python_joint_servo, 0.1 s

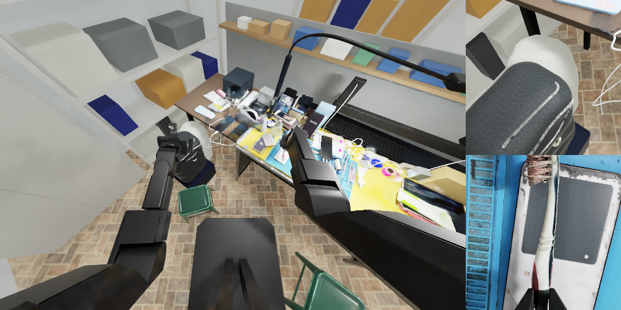R joints -29 3 -4 -49 -7 -23 63, 624 -282 50, 22 -9 -97, -48 -88 -3, 9. L joints 5 -9 0 87 -1 1 -34, 602 283 162, 84 12 -52, 3 -98 -17, 99. Torso joints 0. Base. Camera 220 27 675, 50 -1 -87, 0 -100 0
right.servo_j([-0.499, 0.051, -0.072, -0.859, -0.130, -0.399, 1.094])
right.gripper.move(0.009)
left.servo_j([0.081, -0.162, 0.004, 1.510, -0.015, 0.011, -0.586])
left.gripper.move(0.099)
torso.move(0.000)
base.move(0.000, 0.000, 0.000)

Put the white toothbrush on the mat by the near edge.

right.servo_j([-0.401, 0.106, -0.038, -1.012, -0.146, -0.267, 1.165])
right.gripper.move(0.003)
base.move(0.000, 0.000, 0.003)
